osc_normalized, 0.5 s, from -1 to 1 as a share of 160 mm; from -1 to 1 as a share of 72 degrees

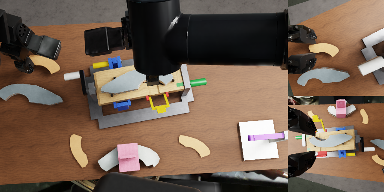R 408 -28 434, -2 0 -100, 100 5 -2, 48. L 498 306 264, -1 0 -100, -94 35 1, 27. Camera 163 0 1266, 20 -1 -98, -6 -100 0

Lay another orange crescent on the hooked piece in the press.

[0.000, 0.000, 0.000, 0.000, 0.000, 0.000, -0.19, -0.006, 0.003, 0.635, 0.001, 0.003, 0.001, 0.50]
